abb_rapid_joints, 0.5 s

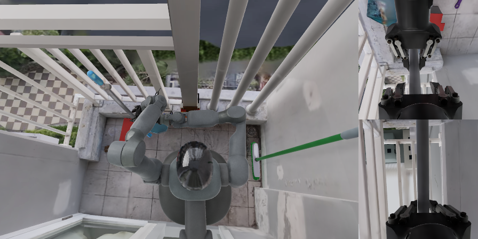R joints 18 84 -68 96 -103 -6 -4, 336 403 587, 4 100 -6, -100 4 3, 23. L joints 69 82 -36 -120 -46 31 69, 331 395 636, -1 67 -74, -100 4 5, 52. Camera -11 6 1834, 26 7 -96, 4 -100 -7
T_ROB_R: MoveAbsJ [17.9,84.2,-67.6,95.7,-103.0,-5.7,-4.4], vmax, fine, tool0;
T_ROB_R: g_MoveTo 23.0;
T_ROB_L: MoveAbsJ [69.0,82.0,-36.0,-120.0,-45.6,30.7,68.6], vmax, fine, tool0;
T_ROB_L: g_MoveTo 51.7;

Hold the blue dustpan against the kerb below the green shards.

T_ROB_R: MoveAbsJ [16.6,84.2,-66.3,95.7,-104.1,-4.7,-3.9], vmax, fine, tool0;
T_ROB_R: g_MoveTo 0.0;
T_ROB_L: MoveAbsJ [62.2,85.0,-42.7,-116.7,-48.7,26.8,78.9], vmax, fine, tool0;
T_ROB_L: g_MoveTo 38.7;
